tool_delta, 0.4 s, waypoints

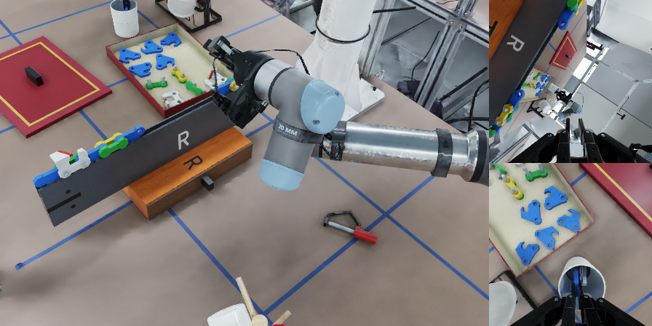R -319 808 1358, 0 100 0, -100 0 -1, 8. L -26 557 790, -60 21 77, -55 -81 -21, 19. Camera 904, 5 75 66, 100 -7 0

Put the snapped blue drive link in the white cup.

R501499506500500500492 L500500500
